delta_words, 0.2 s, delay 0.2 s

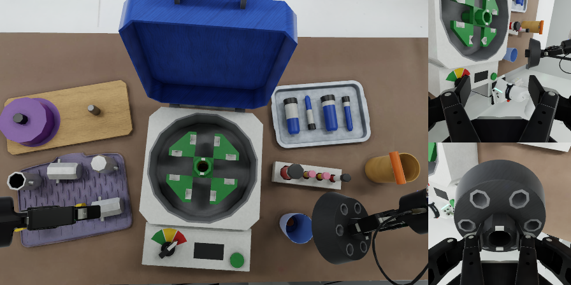R 339 630 -95, -45 83 -34, 88 48 1, 45. L -210 508 -46, 79 60 6, 60 -80 6, 74. Camera 851, 2 99 16, 100 -2 0

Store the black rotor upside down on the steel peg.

R left 72 up 50 away 4 tipaway 2 tipleft 17 close 41 L right 69 up 1 near 4 tipaway 2 cw 1 tipright 22 close 1
